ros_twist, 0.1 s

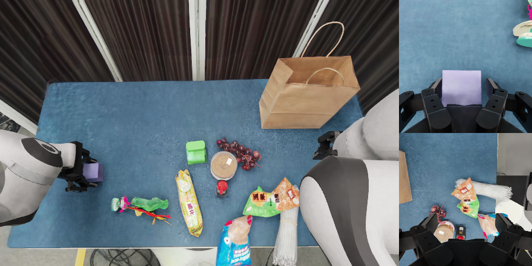R 334 -260 308, 0 -1 -100, -100 0 0, 85. L 403 347 31, 3 -34 -94, -99 -12 1, 63. Camera 206 -22 857, 38 3 -92, 2 -100 -2

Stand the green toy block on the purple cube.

right_twist: {linear: {x: 0.000, y: 0.000, z: 0.000}, angular: {x: 0.00, y: 0.00, z: 0.00}}
right_gripper: {position: 0.085}
left_twist: {linear: {x: 0.000, y: 0.000, z: 0.000}, angular: {x: 0.00, y: 0.00, z: 0.00}}
left_gripper: {position: 0.063}
